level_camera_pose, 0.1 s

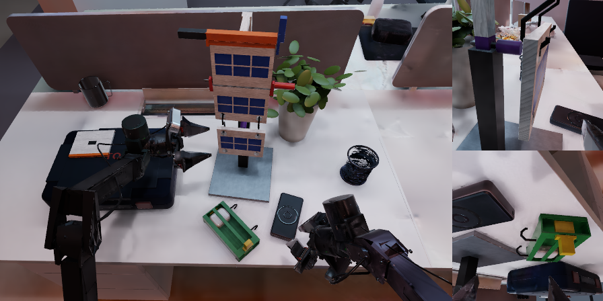R 147 696 268, -43 82 38, -66 1 -75, 48. L -76 615 508, 100 1 8, 8 -9 -99, 87. Camera 815, -3 79 61, 100 3 0
R537674317457582538434501425048 L481654377600501508508491401087

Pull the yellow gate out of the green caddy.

R537674317457582539434501425048 L482655374599503513513474404087
